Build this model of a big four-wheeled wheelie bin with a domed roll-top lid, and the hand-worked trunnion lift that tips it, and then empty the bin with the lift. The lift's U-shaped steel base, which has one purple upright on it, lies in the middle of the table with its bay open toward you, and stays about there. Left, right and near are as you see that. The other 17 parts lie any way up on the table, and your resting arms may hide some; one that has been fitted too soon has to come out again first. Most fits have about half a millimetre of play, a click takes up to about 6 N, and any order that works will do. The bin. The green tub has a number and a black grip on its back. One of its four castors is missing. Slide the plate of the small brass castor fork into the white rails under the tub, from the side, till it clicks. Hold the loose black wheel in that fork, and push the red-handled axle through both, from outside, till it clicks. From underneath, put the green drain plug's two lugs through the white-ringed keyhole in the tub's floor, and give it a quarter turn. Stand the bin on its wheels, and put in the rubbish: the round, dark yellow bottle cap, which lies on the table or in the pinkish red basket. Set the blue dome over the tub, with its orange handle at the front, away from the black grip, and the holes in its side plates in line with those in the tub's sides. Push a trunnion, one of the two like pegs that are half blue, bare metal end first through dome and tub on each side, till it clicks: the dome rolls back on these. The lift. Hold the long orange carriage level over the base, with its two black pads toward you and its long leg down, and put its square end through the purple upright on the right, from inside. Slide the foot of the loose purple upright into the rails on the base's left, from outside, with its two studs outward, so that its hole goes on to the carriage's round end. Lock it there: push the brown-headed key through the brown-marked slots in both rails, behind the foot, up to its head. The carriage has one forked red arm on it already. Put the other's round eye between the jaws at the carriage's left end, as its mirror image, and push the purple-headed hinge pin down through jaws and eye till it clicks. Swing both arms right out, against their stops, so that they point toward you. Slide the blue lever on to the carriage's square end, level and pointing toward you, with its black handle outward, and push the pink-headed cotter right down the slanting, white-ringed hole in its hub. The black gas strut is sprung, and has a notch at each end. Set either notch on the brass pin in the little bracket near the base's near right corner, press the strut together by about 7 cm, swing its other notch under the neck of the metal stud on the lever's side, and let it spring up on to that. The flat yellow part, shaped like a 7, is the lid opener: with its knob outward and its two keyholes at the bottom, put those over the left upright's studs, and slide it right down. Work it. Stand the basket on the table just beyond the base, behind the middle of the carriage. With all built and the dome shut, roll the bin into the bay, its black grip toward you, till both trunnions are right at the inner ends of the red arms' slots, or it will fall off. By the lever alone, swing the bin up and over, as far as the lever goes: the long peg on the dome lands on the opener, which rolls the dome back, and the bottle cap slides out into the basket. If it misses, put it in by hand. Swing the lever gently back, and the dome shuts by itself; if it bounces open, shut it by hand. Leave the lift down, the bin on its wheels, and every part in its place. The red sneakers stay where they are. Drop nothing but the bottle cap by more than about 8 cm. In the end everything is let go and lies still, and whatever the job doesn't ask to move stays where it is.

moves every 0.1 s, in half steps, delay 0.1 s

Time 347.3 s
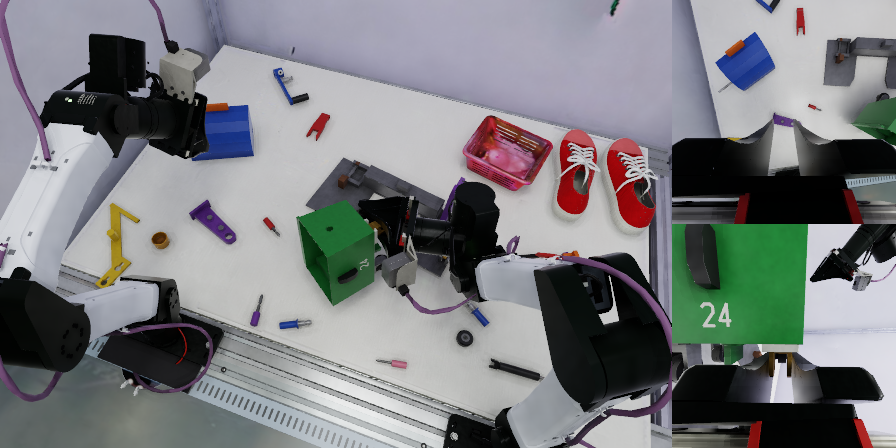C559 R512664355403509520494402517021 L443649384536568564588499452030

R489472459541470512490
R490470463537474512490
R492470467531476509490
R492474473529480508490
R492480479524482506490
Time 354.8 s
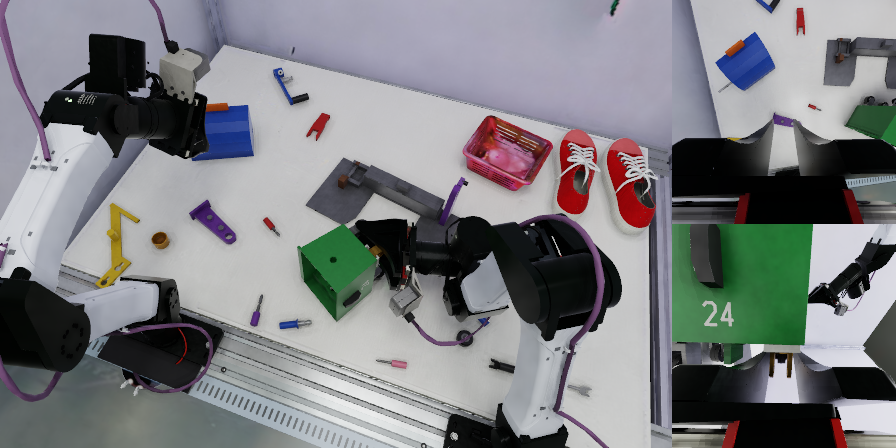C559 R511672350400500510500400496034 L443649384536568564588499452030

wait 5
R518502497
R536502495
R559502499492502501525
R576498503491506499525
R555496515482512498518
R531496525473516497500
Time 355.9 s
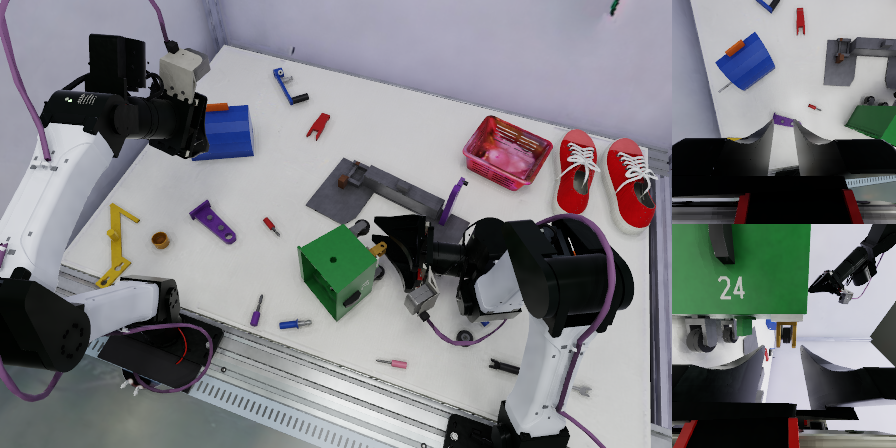C559 R521674352401501515499400503058 L443649384536568564588499452030

R510498532466520496500
R506508538461526493500
R509518541458530490500
R509522541456532487500
R513526534456532485500
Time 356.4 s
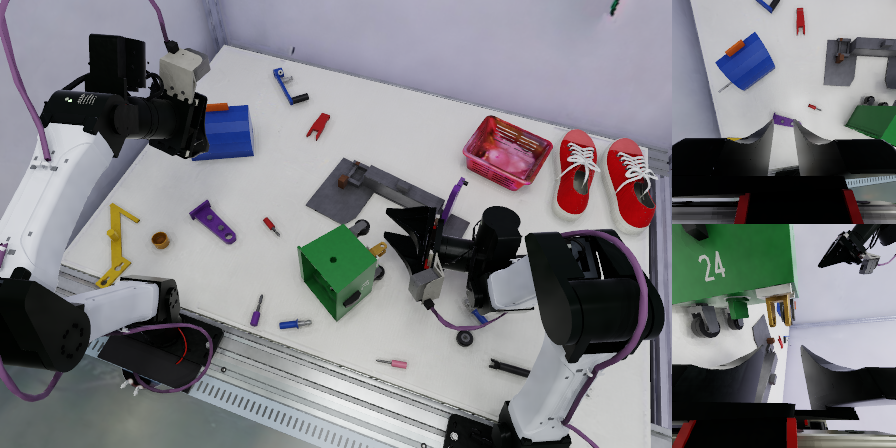C559 R525676357405510528498404527058 L443649384536568564588499452030

R516528526457532482500
R520530514458532480500
R522530507457530478500
R525528497458528475500
R526528490460528473500
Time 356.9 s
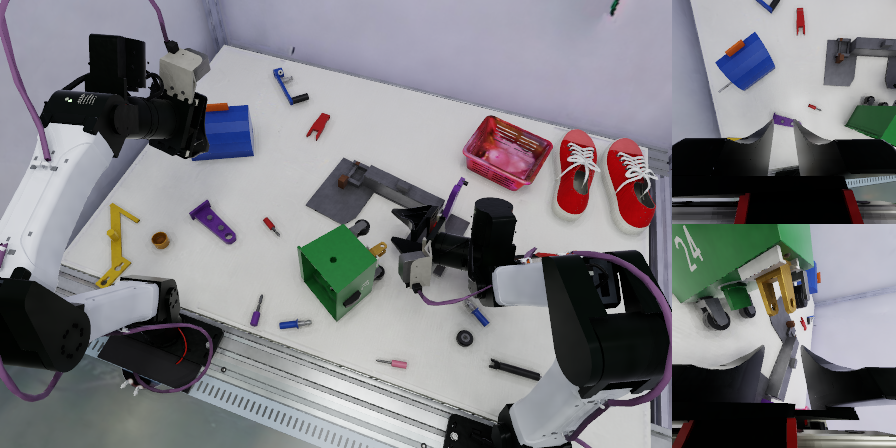C559 R529682359412527540495413550058 L443649384536568564588499452030

R529528476459526471500
R532528466460524468500
R537524456459522466500
R541520450461520466500
R543516439461518464500
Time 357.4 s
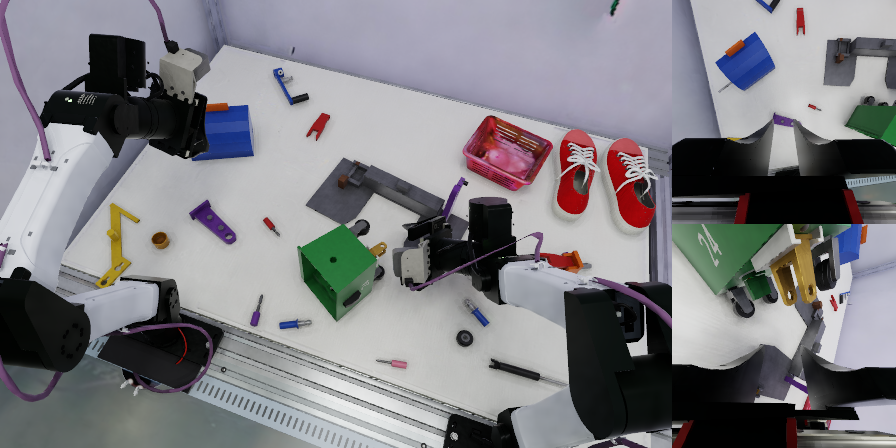C559 R535687353426552542491430571058 L443649384536568564588499452030

R545514432462516463500
R547510422462512461500
R550506417464510460500
R538500436473506469500
R537496435476504471500
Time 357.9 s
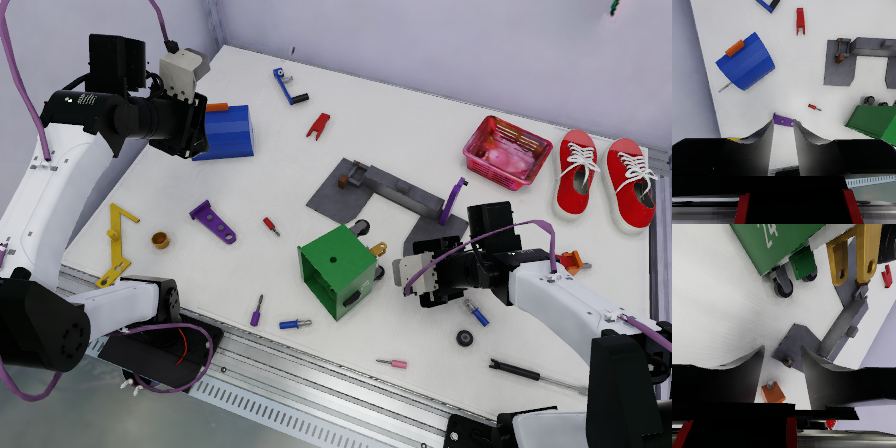C559 R543691340443575533487452587058 L443649384536568564588499452030

R539492429475502469500
R533486440479502474500
R532482437478500470500
R531482430474500465500
R529482425472500459500
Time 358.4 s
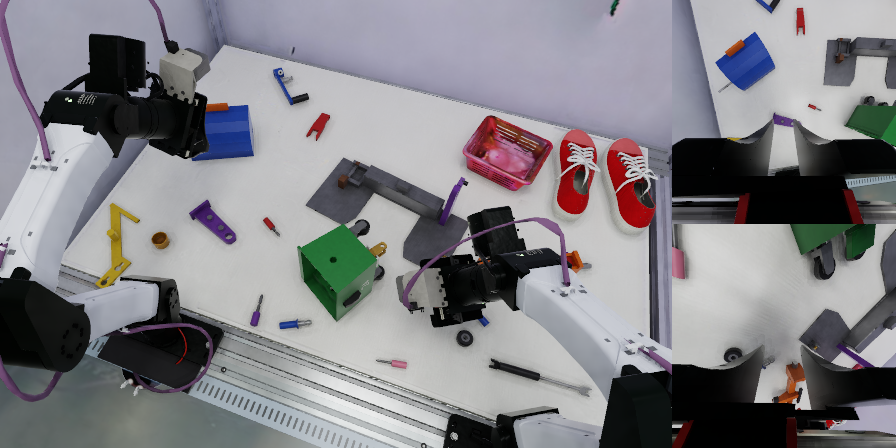C559 R550691327459589520483471594058 L443649384536568564588499452030

R528480423470500456500
R531476430474502454500
R534474438477504455500
R529476459485504465500
R528476466489504470500
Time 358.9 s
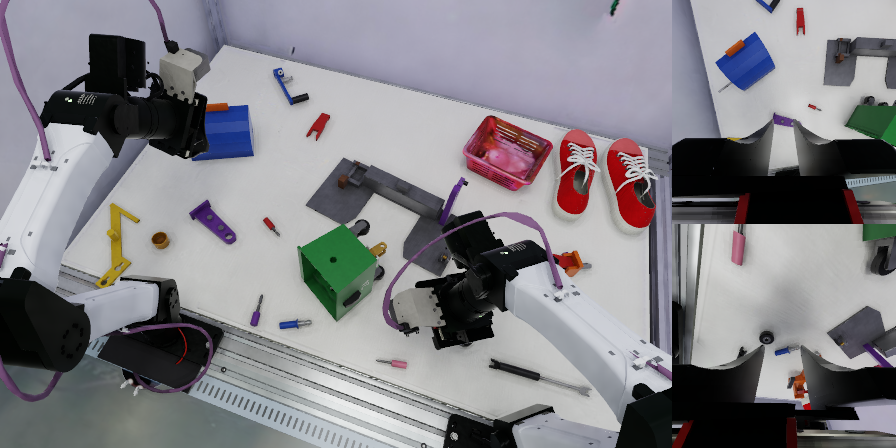C559 R553689316480598506477490597058 L443649384536568564588499452030

R525476471491502471500
R519478478493500477500
R516486481495498481500
R516494485495500482500
R511496489497498486500
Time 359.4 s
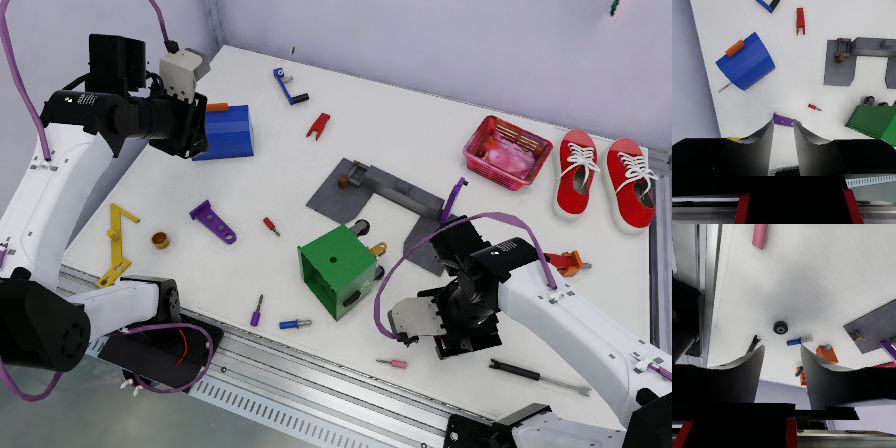C559 R557687311493600501478497597058 L443649384536568564588499452030

R508502493498498490500
R504508494497498493500
R504514494498498494500
R502514495498498494500
R502516495
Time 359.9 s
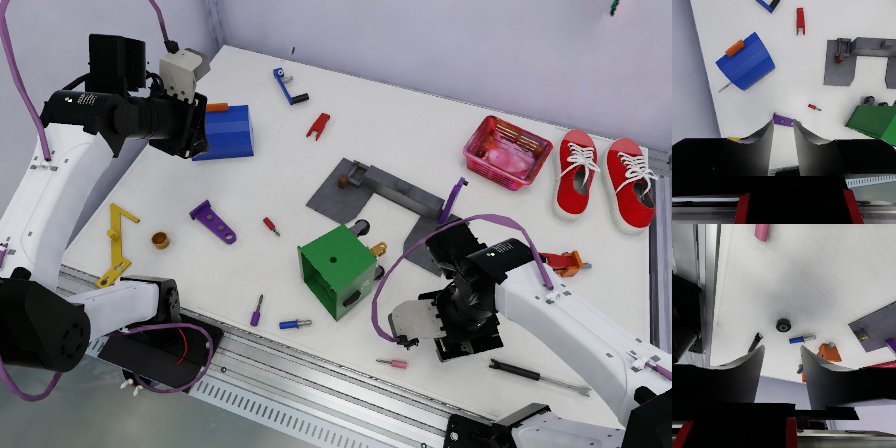C559 R558687310497600500478499598058 L443649384536568564588499452030

R500512500
R500510500
R500508500
R500506500
R500504500
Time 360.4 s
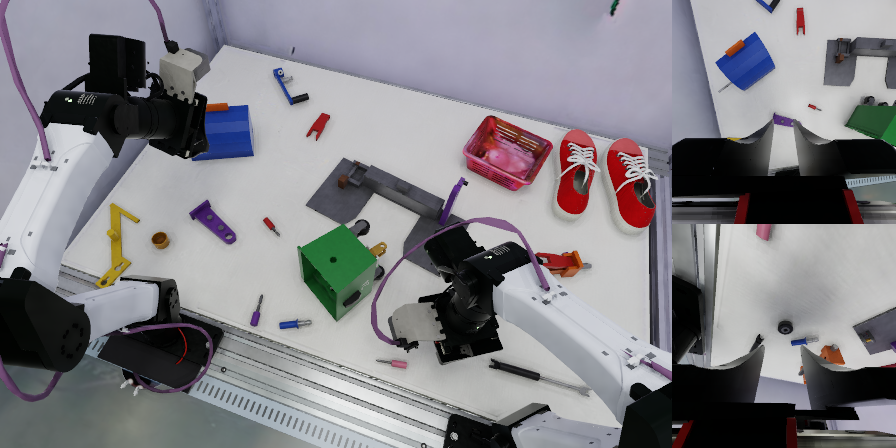C559 R558689310498600500479500598058 L443649384536568564588499452030

R499504498
R499504498
R499504498
R499504498
R499504498
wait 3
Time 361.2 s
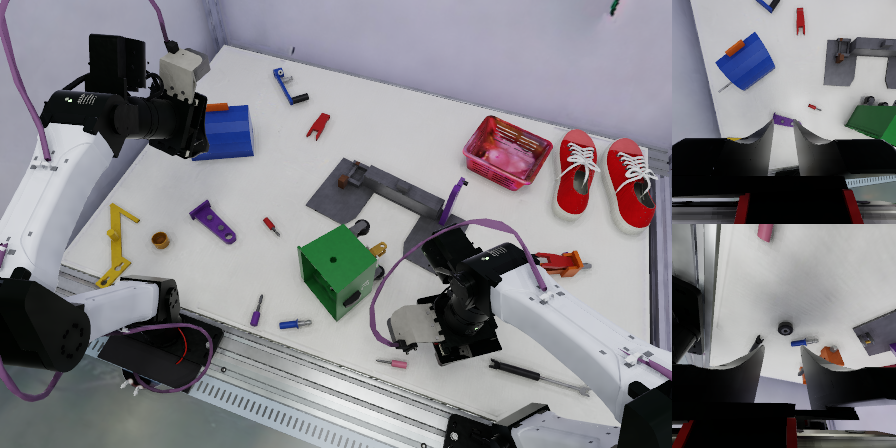C559 R558689310499600500477500597058 L443649384536568564588499452030

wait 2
R501506502
R501512502
R501522504
R500528506503500503500
R499532509
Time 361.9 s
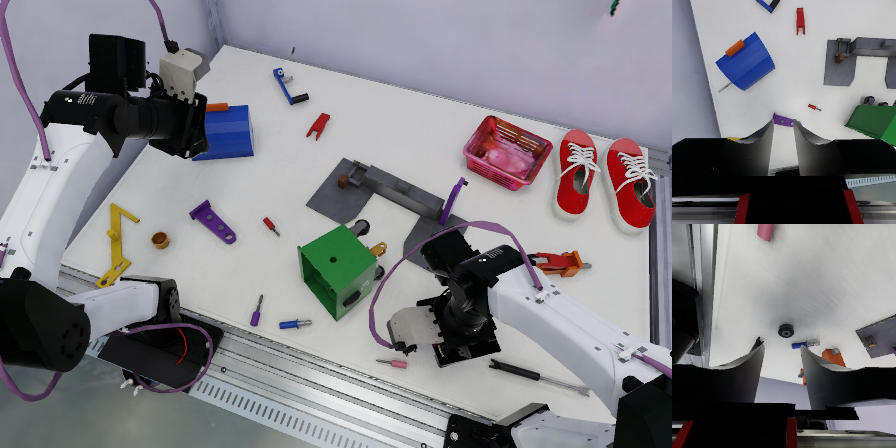C559 R558692309499600499477501597058 L443649384536568564588499452030

R498530511
R499522513
R499518513
R498516511
R499516509
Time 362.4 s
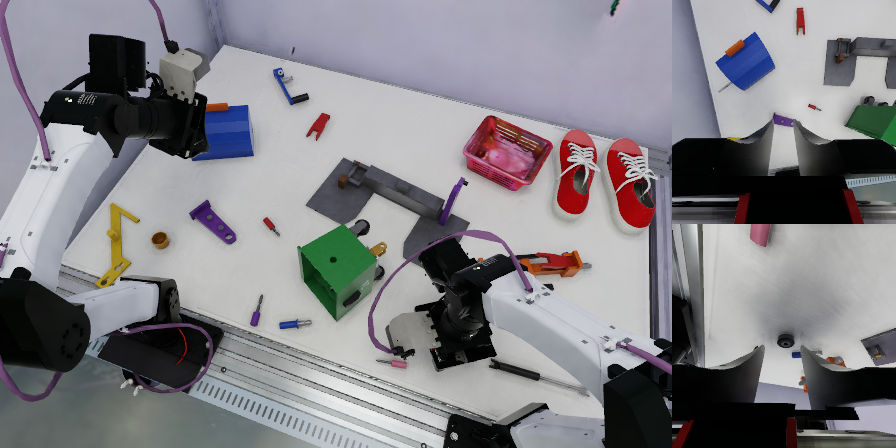C559 R558697310499600500477500597058 L443649384536568564588499452030

R500516506
R500516506
R500512506
R500510506
R501506508
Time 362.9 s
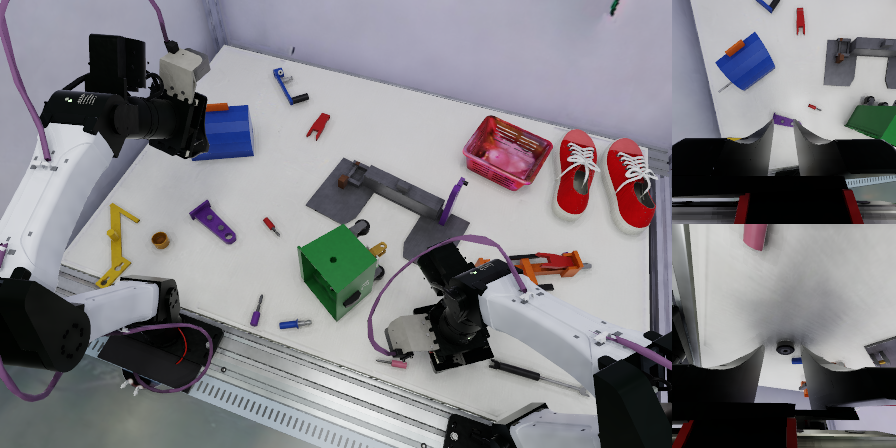C559 R558700310499600500477499597058 L443649384536568564588499452030

R500502506
R500500506
hold
hold
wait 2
R501500502500500500460
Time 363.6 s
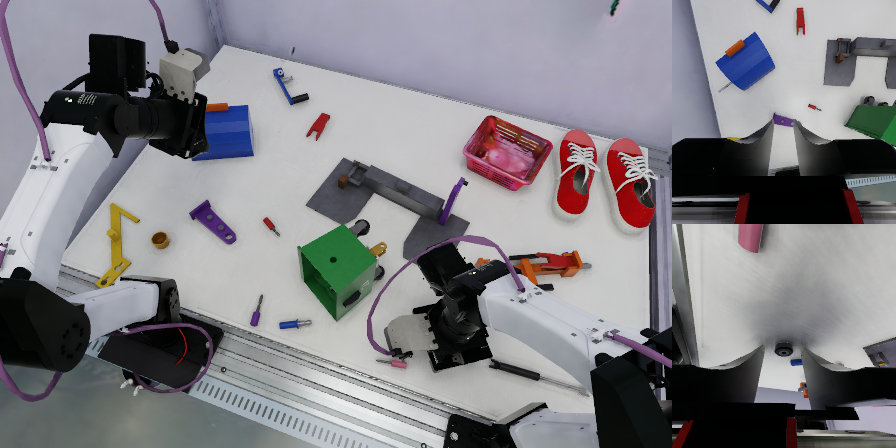C559 R558700310499600501477499597058 L443649384536568564588499452030

R501500504500500500460
R501500502500498500460
R500498504501498502473
R500498504501498502473
R500500504501498502473
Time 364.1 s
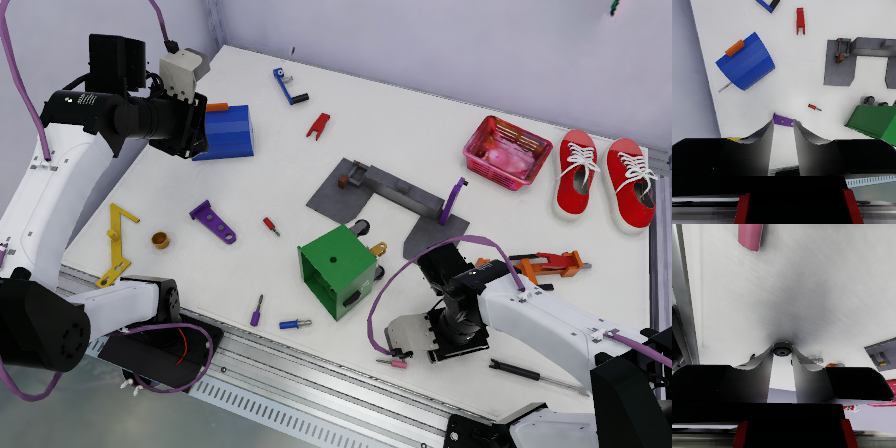C559 R558700310499600500478499597028 L443649384536568564588499452030

R500498504
R501498504
R501498504
R501498504
R501498504
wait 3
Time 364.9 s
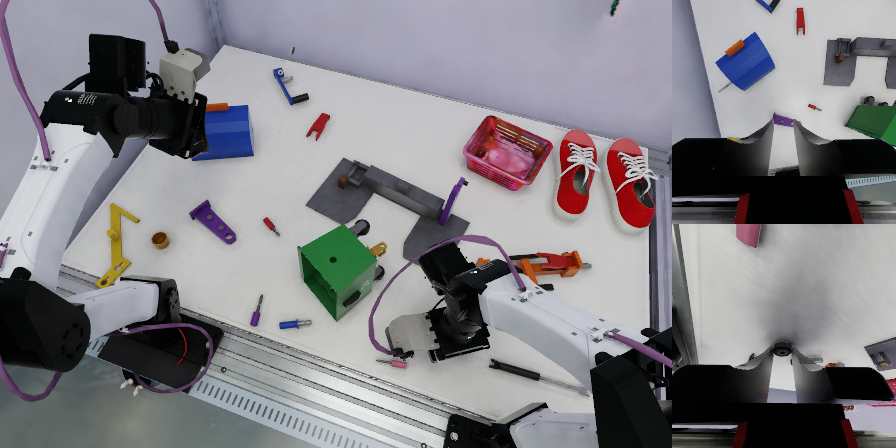C559 R558700310499600501477499597028 L443649384536568564588499452030

hold
R498482501
R497464503
R486442520502496499490
R476422539503490501490
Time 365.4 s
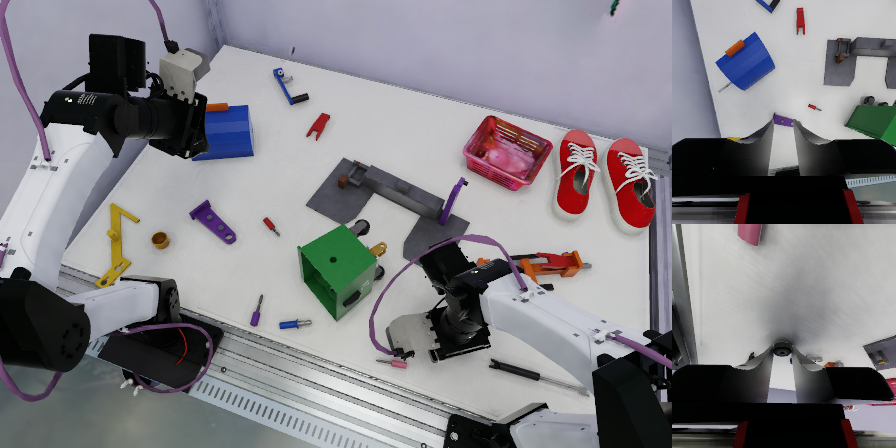C559 R558698311498600501476498597028 L443649384536568564588499452030

R461414562500482500490
R456416570495476498490
R448422571490470495490
R443424569488466496490
R438424567489464498490
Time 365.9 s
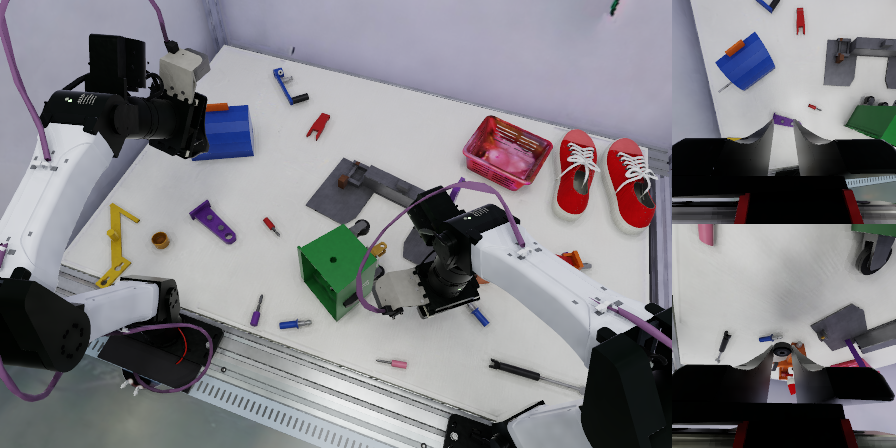C559 R549682329497600505466494594028 L443649384536568564588499452030

R434424563489462498490
R435438555489462498490
R440452544486464497490
R455472521486472497490
R463494516487478499490
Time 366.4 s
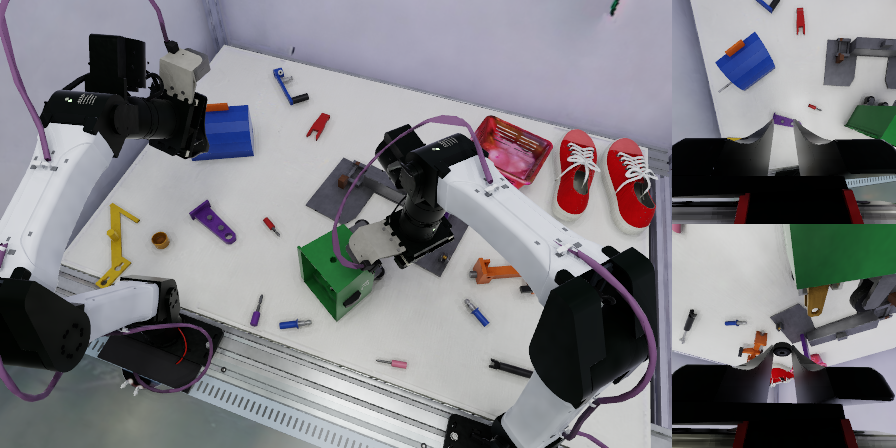C559 R538670345497600504448495585028 L443649384536568564588499452030

R468510512489482498490
R467514515491484499490
R462514512494486500490
R461510504494488502490
R461506500497490503490
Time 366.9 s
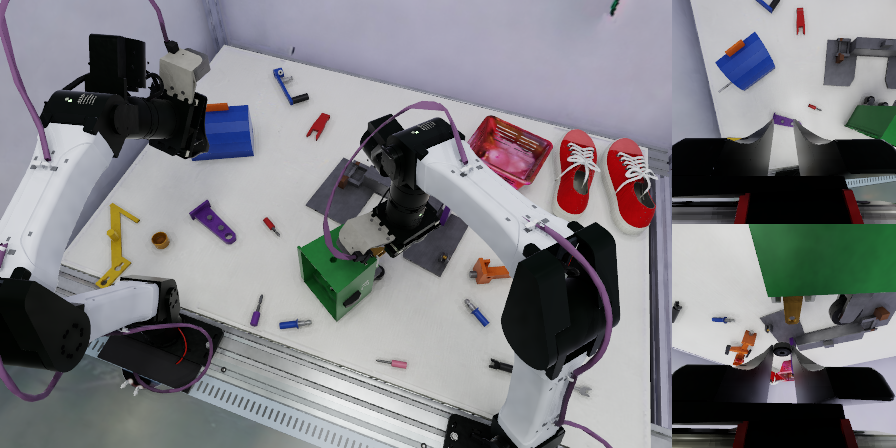C559 R534673349498600499442499581028 L443649384536568564588499452030

R465502498497492503490
R467500493497496503490
R469500491
R469498486
R469498486
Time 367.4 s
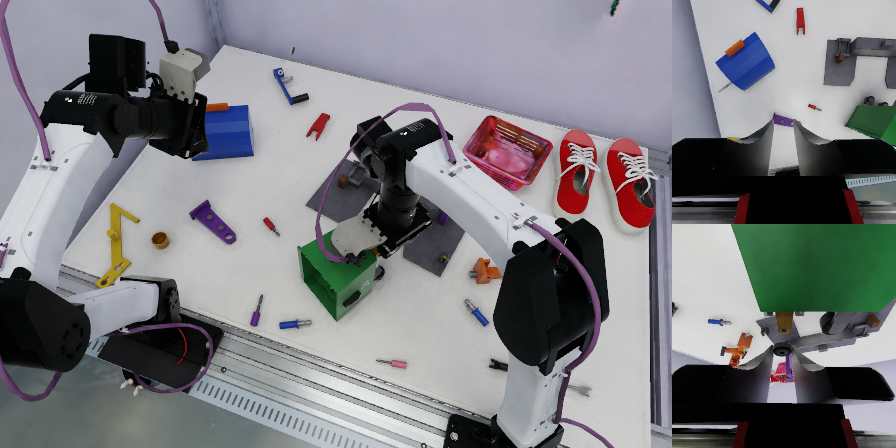C559 R531673349498600499439500579028 L443649384536568564588499452030

R471498485
R476498488
R481498490
R484498491
R484498491
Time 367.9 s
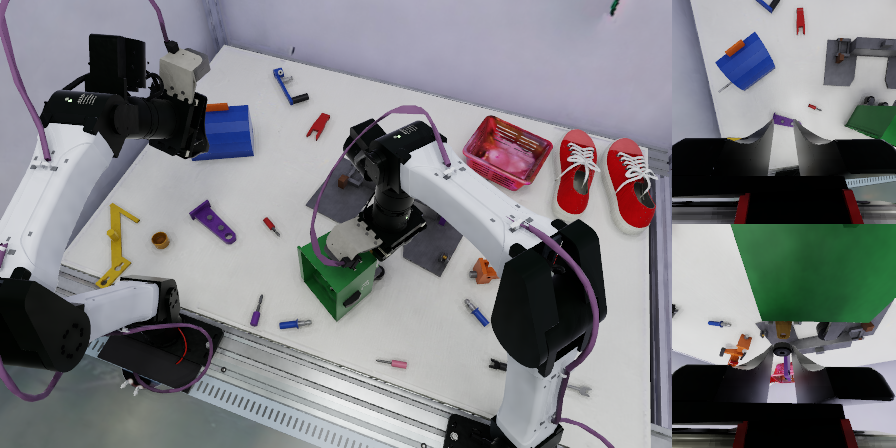C559 R529673348498600499438500579028 L443649384536568564588499452030

R484498491
R484498491
R486498492
R492498495
hold
hold
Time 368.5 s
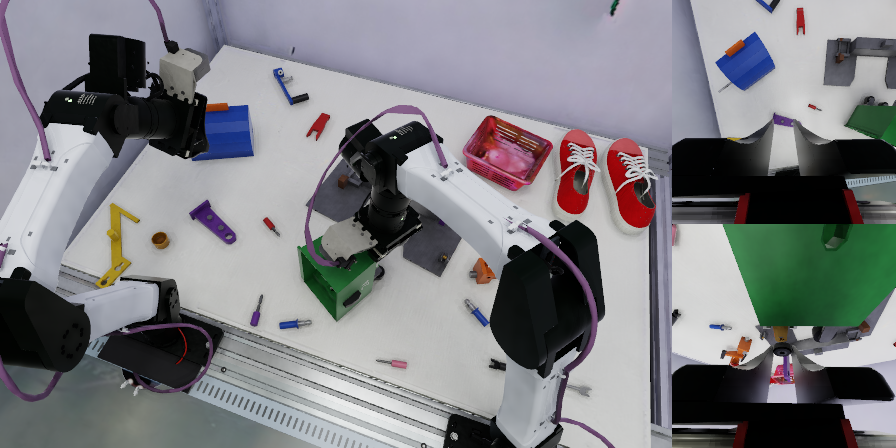C559 R527673347497600499439499579028 L443649384536568564588499452030

hold
R499502496
R496502495
R493504494
R491504493
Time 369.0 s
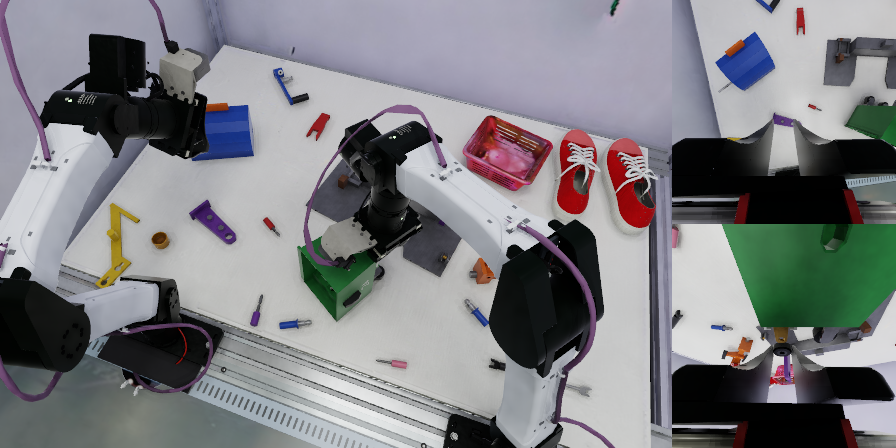C559 R527673347497600498440499580028 L443649384536568564588499452030

R491504493
R493504494
R497504497
R499504498
R499504498
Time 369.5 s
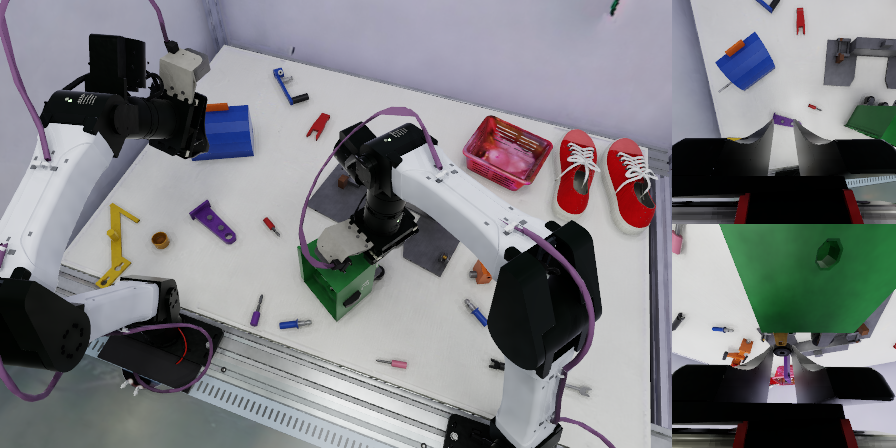C559 R526673346497600498439499580028 L443649384536568564588499452030

R499504498
R499504498
R499504498
R499504498
R500504500
R500504500
R500504500
R502504499
R502504499
R502504499
R502504499
R502504499
R502504499
R502504499
R502504499
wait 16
R500498500
R497498499
R497498497
R495498498
R492498497
R492498497
R490498495
R490498495
R490498495
R489500493
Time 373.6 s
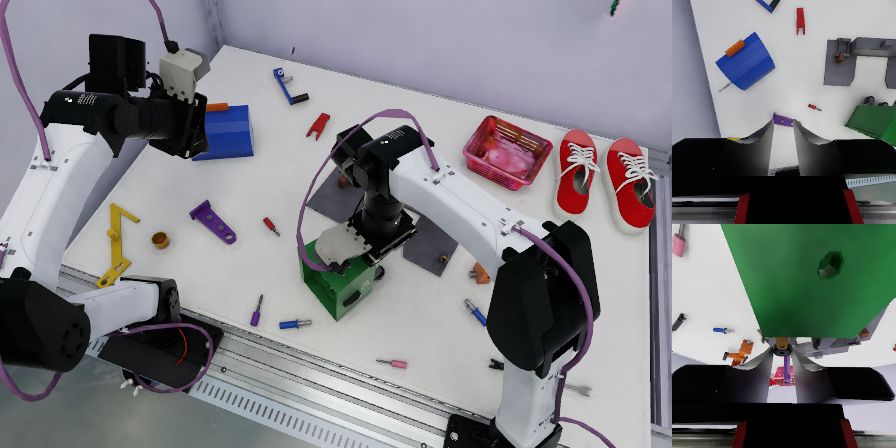C559 R525674345497600498439500579029 L443649384536568564588499452030

R489500493
R491500493
R491498493
R491498493
R491498493
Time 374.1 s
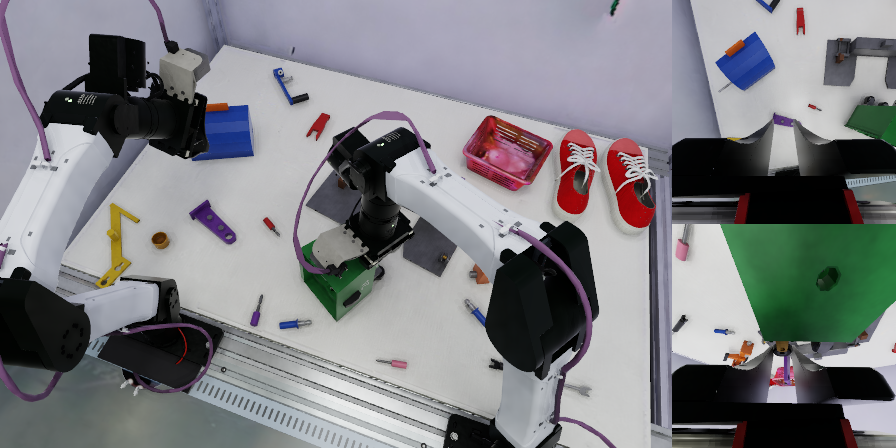C559 R524674344497600497439501579029 L443649384536568564588499452030

R489498493
R489498493
R492498495
R492498495
R493498494
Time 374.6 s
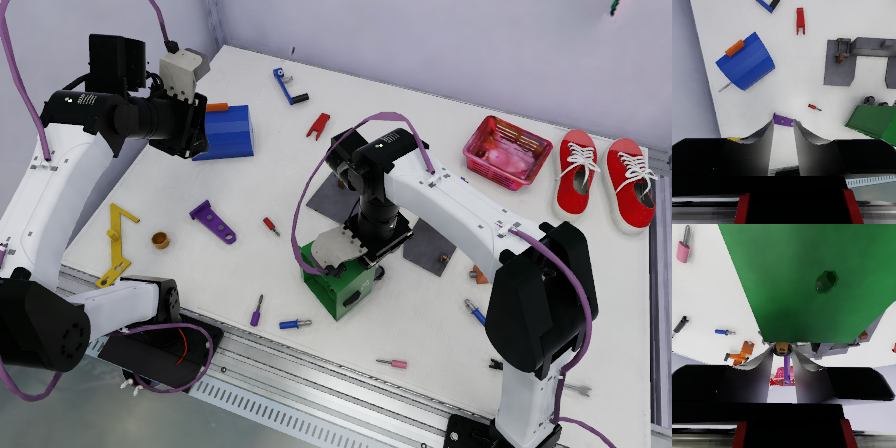C559 R524674344498600497439501579029 L443649384536568564588499452030

R493498494
R493498494
R493498494
R493498494
R494498496
R494498496
R497498497
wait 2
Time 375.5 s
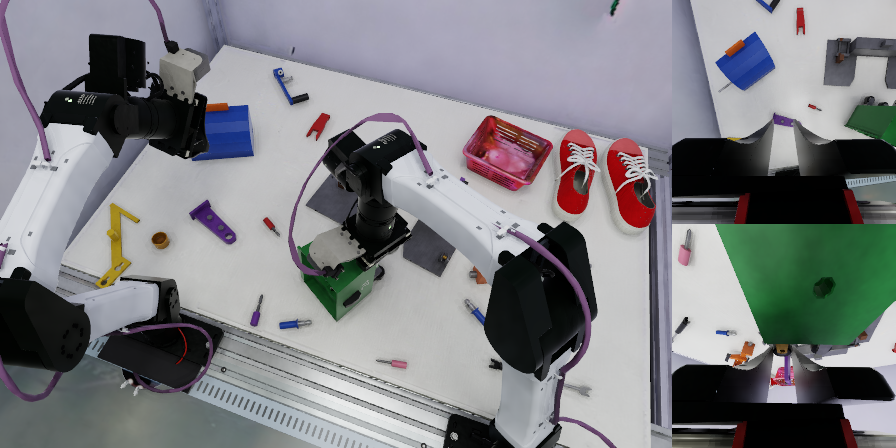C559 R523674344498600498440501580029 L443649384536568564588499452030

R495500498499498503490
R492500495
R491500493
R488500492
R486500490
R486500490
R485500489
R485500489
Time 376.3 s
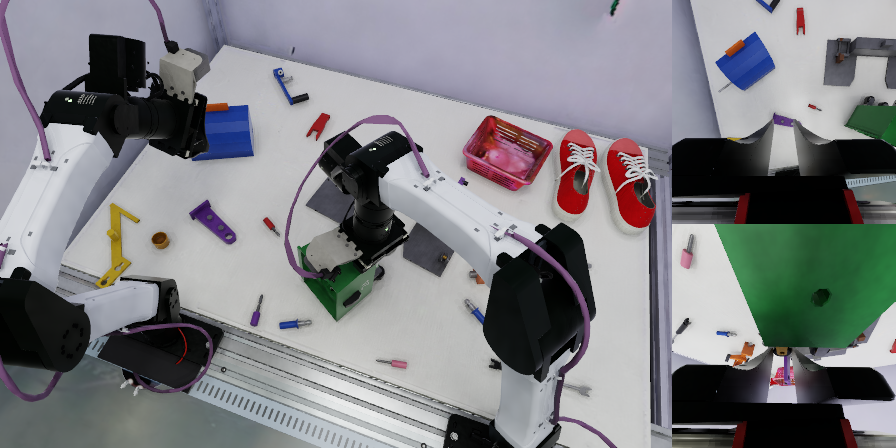C559 R522674343498600498439501579029 L443649384536568564588499452030

R488500490
R491500493
R494500496
R496500495
R496500495
